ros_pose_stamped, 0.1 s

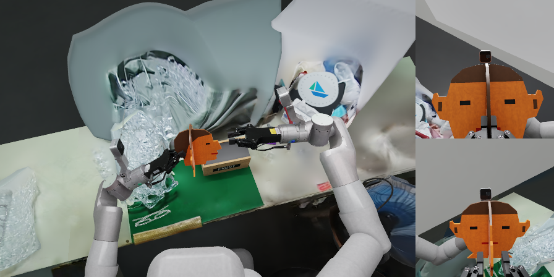R 445 -106 368, -1 100 -2, 90 0 -43, 24. L 426 49 324, 22 -86 47, -90 0 43, 4. Camera 73 -12 1133, 44 -2 -90, -6 -100 -1
right_pose: {position: {x: 0.4452, y: -0.1055, z: 0.3676}, orientation: {x: -0.603, y: -0.384, z: -0.369, w: 0.594}}
right_gripper: {position: 0.0235}
left_pose: {position: {x: 0.4259, y: 0.0491, z: 0.3236}, orientation: {x: 0.475, y: -0.201, z: 0.522, w: 0.679}}
left_gripper: {position: 0.0036}

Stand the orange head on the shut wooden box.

right_pose: {position: {x: 0.4455, y: -0.0969, z: 0.3665}, orientation: {x: -0.603, y: -0.383, z: -0.369, w: 0.594}}
right_gripper: {position: 0.0239}
left_pose: {position: {x: 0.4269, y: 0.0496, z: 0.3243}, orientation: {x: 0.474, y: -0.201, z: 0.523, w: 0.679}}
left_gripper: {position: 0.0000}
